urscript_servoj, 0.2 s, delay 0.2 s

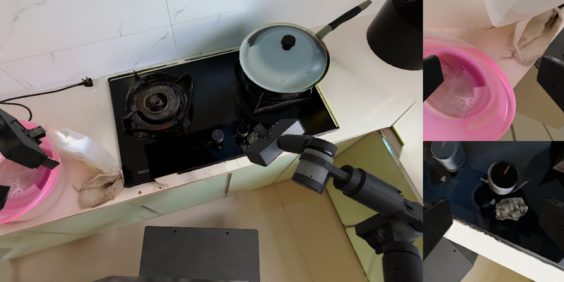R joints 148 -67 24 100 48 -75 -155, 470 -190 81, 40 35 -85, 67 -74 1, 78. L joints -137 -65 119 -114 -61 135 -14, 370 413 185, -2 -1 -100, -67 -74 3, 86. Camera 159 -76 832, 37 3 -93, 3 -100 -2
servoj([2.5866, -1.1707, 0.4275, 1.7452, 0.8416, -1.3103, -2.7000]) # right
rq_move(24) # right
servoj([-2.3995, -1.1417, 2.0823, -1.9845, -1.0697, 2.3632, -0.2473]) # left
rq_move(0) # left

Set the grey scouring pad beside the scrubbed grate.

servoj([2.6059, -1.1512, 0.4167, 1.7141, 0.8820, -1.2927, -2.7223]) # right
